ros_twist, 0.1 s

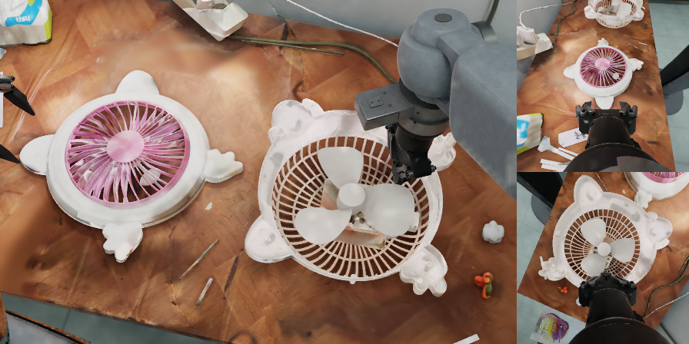R 548 -161 65, 0 0 -100, 79 61 -1, 0. L 409 393 59, 13 -41 -90, -96 -29 0, 86. Camera 16 -161 986, 45 19 -87, 39 -92 0

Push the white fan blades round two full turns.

right_twist: {linear: {x: -0.141, y: -0.071, z: 0.001}, angular: {x: 0.00, y: 0.00, z: 0.00}}
right_gripper: {position: 0.000}
left_twist: {linear: {x: 0.000, y: 0.000, z: 0.000}, angular: {x: 0.00, y: 0.00, z: 0.00}}
left_gripper: {position: 0.086}
